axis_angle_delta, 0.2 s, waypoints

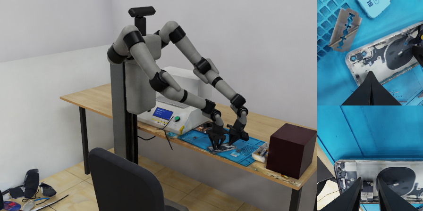R 458 82 16, -1 -1 -100, 49 87 -1, 22. L 498 164 14, -28 -28 -92, -64 -67 39, 0. Base. Camera 1151 -1367 822, -56 76 -34, 81 59 0

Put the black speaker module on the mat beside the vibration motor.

right position: -0.1 0.0 -0.3; rotation: 0.42 0.28 -0.86 0.1; gripper: 0.8
left position: -0.5 0.1 -0.5; rotation: 0.65 0.69 -0.32 0.6
base: 0.0 0.0 0.0
